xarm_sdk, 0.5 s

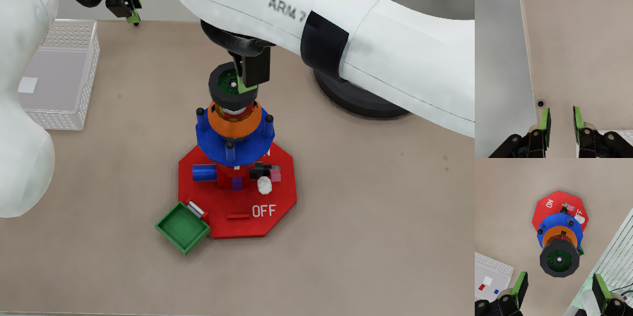R 395 9 342, 1 0 -100, -93 -38 -1, 79. L 715 208 85, -1 -13 -99, -100 2 1, 29. Camera -13 -8 861, 47 2 -88, 2 -100 -1
right.set_servo_cartesian([395.2, 8.5, 342.0, -179.6, -0.1, -67.8])
right.set_gripper_position(814)
left.set_servo_cartesian([714.9, 207.8, 84.8, 179.6, -7.8, -91.2])
left.set_gripper_position(295)

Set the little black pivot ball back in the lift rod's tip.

right.set_servo_cartesian([395.4, 8.9, 342.0, -179.8, -0.1, -67.7])
right.set_gripper_position(824)
left.set_servo_cartesian([760.4, 219.7, 64.0, 179.9, 0.4, -89.0])
left.set_gripper_position(299)
